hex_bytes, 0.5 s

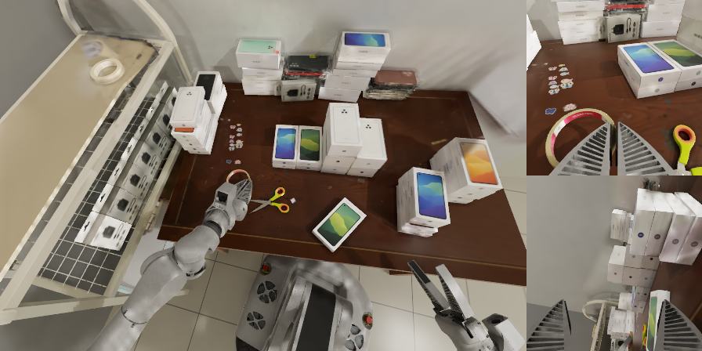R 374 626 31, -37 -10 92, 8 99 14, 119. L -101 702 312, 30 55 78, 93 1 -36, 6. Base. Camera 756, -6 90 44, 100 7 0

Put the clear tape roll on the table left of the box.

80080080080080080000069A74A8EA8147F67D2FDF800800800
